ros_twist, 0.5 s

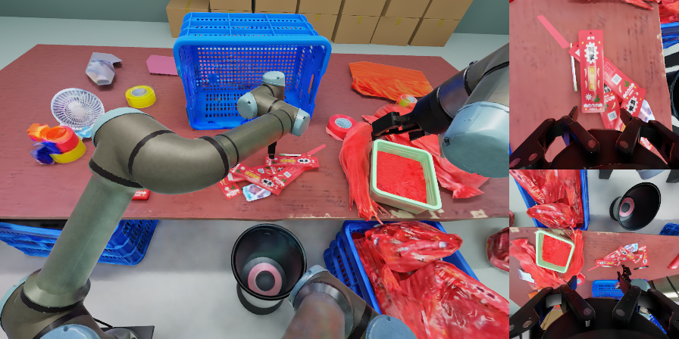R 382 -359 427, 49 2 -87, -4 100 0, 88. L 675 -140 82, -11 -8 -99, -99 14 10, 88. Camera -15 -14 769, 65 -5 -76, -3 -100 4

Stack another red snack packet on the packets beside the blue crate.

right_twist: {linear: {x: 0.000, y: 0.000, z: 0.000}, angular: {x: 0.00, y: 0.00, z: 0.00}}
right_gripper: {position: 0.088}
left_twist: {linear: {x: 0.005, y: -0.013, z: -0.036}, angular: {x: 0.01, y: 0.01, z: 0.03}}
left_gripper: {position: 0.088}
